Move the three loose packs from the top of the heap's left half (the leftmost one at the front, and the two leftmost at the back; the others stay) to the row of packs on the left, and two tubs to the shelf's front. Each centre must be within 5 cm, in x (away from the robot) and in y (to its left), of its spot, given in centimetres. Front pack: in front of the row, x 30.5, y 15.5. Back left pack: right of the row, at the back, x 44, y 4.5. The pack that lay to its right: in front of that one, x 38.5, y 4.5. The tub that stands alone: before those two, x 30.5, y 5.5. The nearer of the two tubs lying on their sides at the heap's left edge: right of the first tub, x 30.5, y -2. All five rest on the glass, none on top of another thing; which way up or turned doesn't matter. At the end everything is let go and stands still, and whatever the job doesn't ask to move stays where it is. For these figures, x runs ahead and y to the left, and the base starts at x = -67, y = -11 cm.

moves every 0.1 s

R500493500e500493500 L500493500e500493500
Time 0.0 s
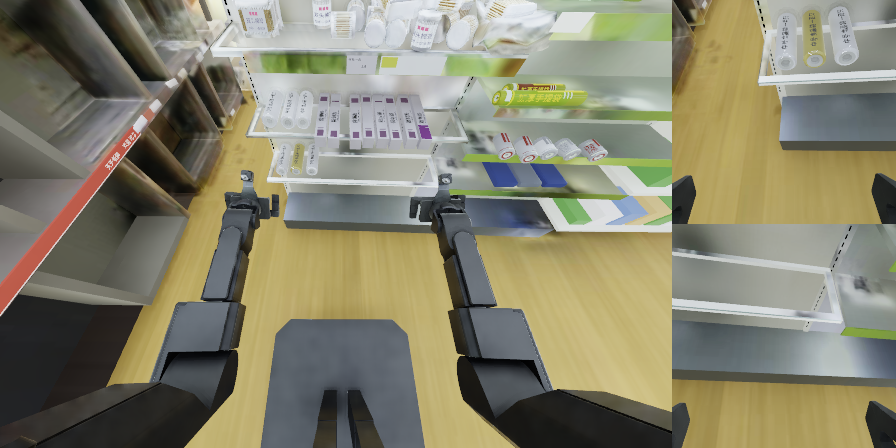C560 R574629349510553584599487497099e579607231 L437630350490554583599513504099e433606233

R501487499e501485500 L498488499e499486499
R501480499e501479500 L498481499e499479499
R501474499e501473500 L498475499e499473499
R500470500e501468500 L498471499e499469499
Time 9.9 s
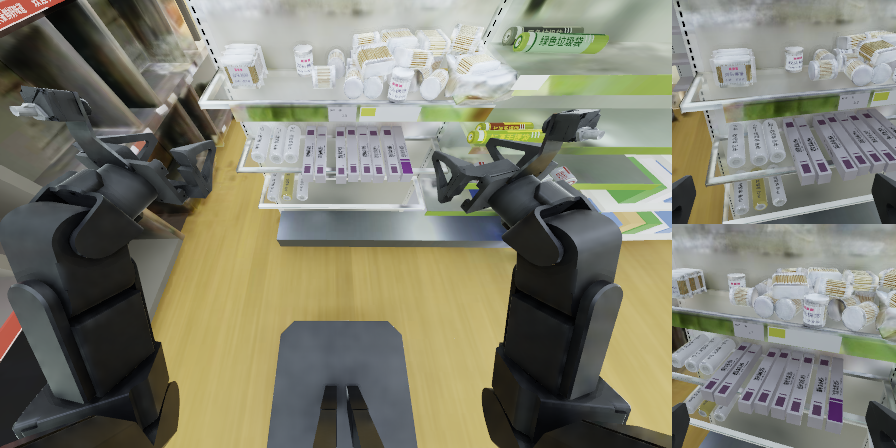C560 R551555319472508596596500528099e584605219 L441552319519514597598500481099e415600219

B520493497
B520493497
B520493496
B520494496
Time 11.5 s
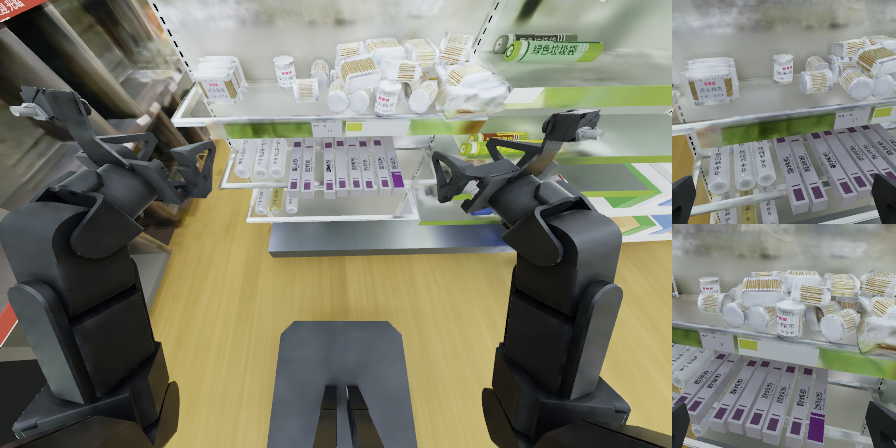C560 R554555318470508595595500530099e589604219 L443551317517514598599500483099e419599216

B520493497
B520493496
B520494496
B520494496
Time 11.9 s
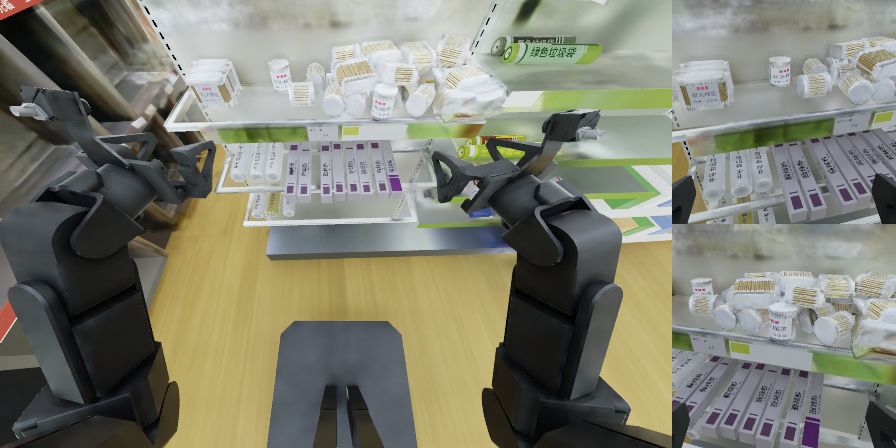C560 R553556318470508595595500530099e588606219 L443552317517514598598500483099e418600216

B520494496
B520494496
B520493496
B520493496
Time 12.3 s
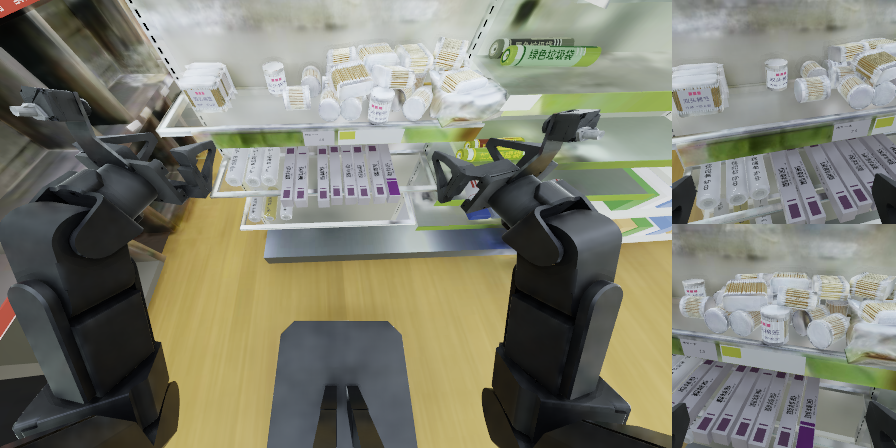C559 R551552318471508595596500529099e584602219 L440549318518514597598500482099e415597218

B520493497
B520493497
B520494497
B520494496
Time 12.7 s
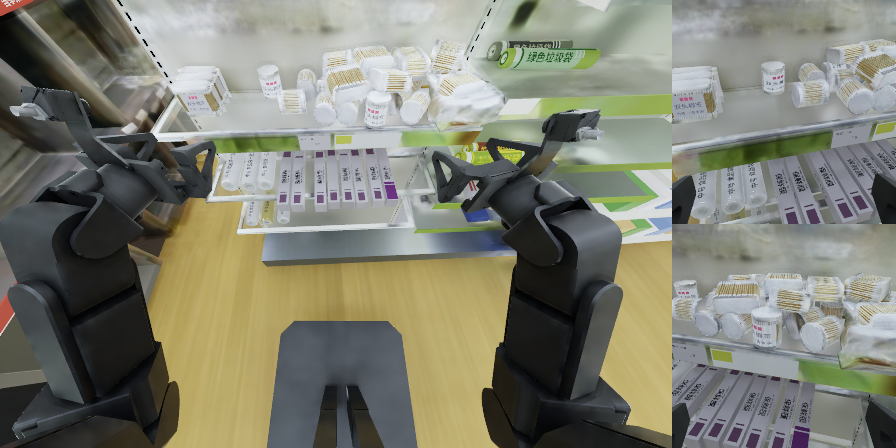C560 R552552316471508595596500529099e586601217 L441548316518514597598500482099e417596216

B520494496
B520493496
B520493496
B520493496
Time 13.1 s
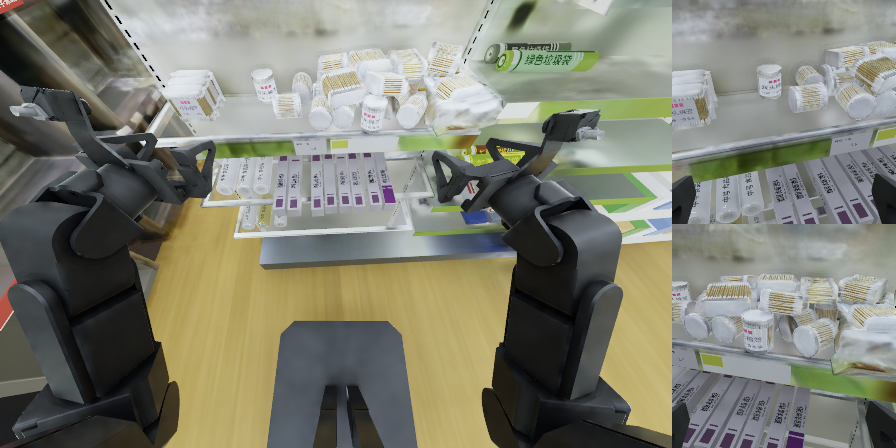C560 R552553318472508596596500528099e584603218 L441549319519514597598500481099e415598219

B520493496
B520494496
B520494497
B520494497
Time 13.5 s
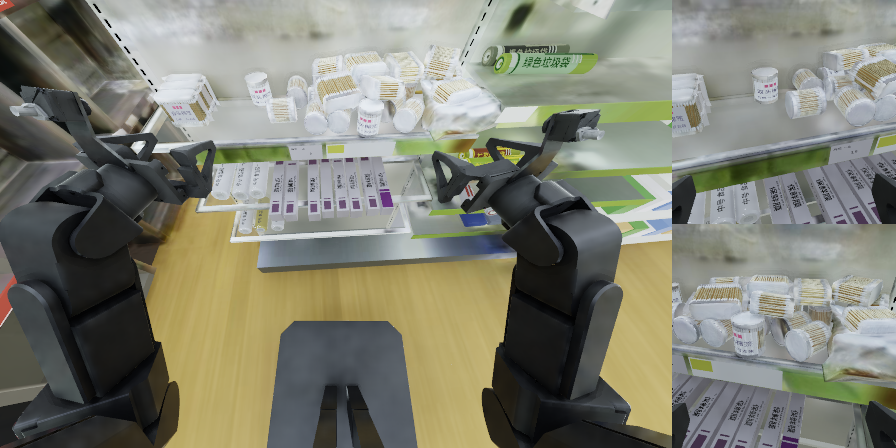C559 R551555318471508595596500529099e585604218 L440551318518514597598500482099e415599217

B520494496
B520493496
B520493496
B520493496
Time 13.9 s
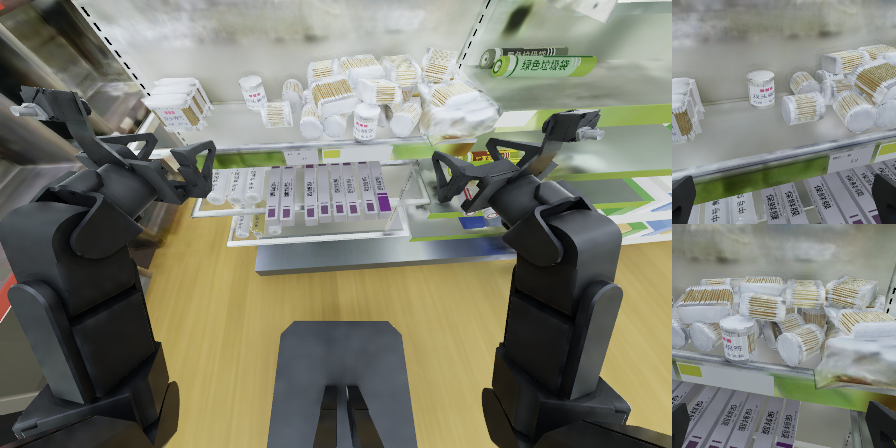C560 R550556318471508595596500529099e583606219 L439553319518514597598500482099e414601218

B520493496
B520494496
B520494496
B520494497
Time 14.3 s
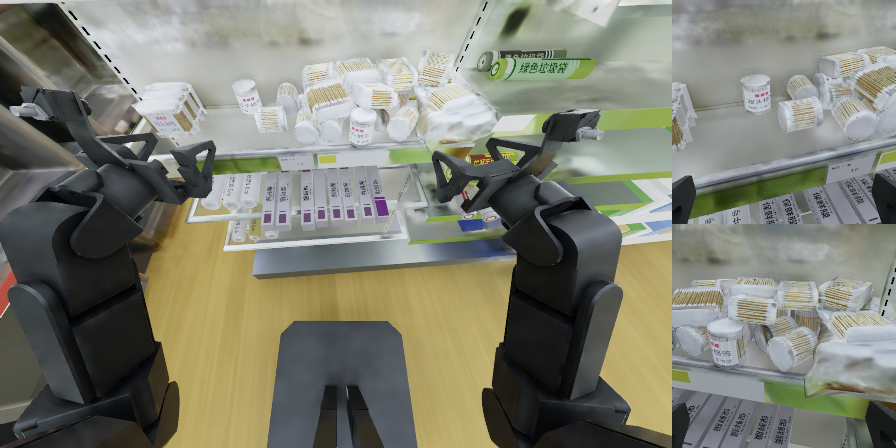C560 R554556316470508595595500530099e589606218 L443553316517514598599500483099e419601215

B520494497
B520493496
B520493496
B515495497
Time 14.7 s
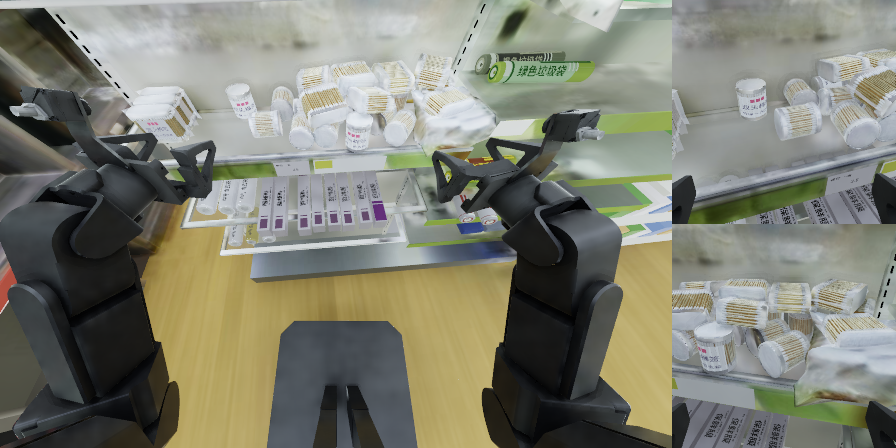C560 R557555320472508596596500528099e589605220 L446552322519514597598500481099e420600221

B511496499
B506498499
hold
hold
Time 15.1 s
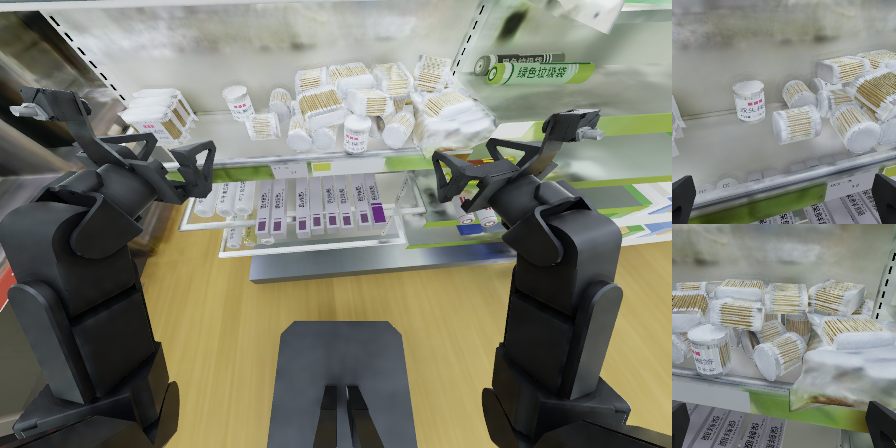C560 R552556316472508596596500528099e585606216 L441553317519514597598500481099e415601216

hold
L506501503499504502491
L511503505499508503491
L516507510498512506495
L519513515496515506500
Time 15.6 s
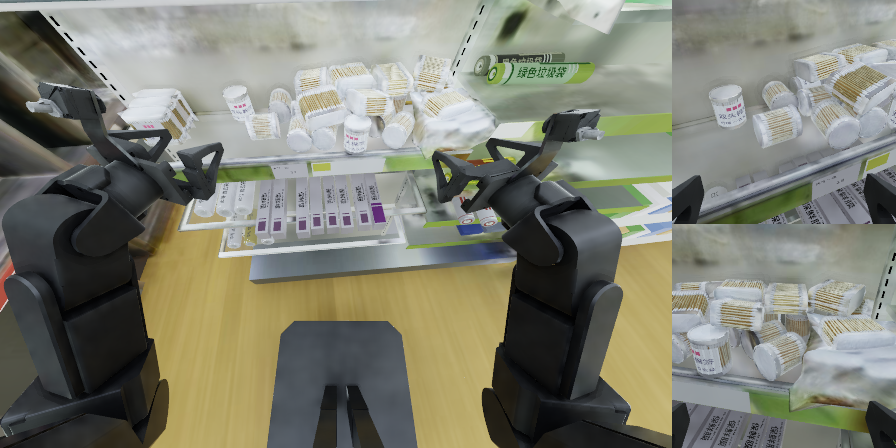C560 R552556316472508596596500528099e585606216 L445552317528514595596504471090e412599218

L521515519495516507500
L520515521496516507500
L521513524496517507500
L519514527495516508500
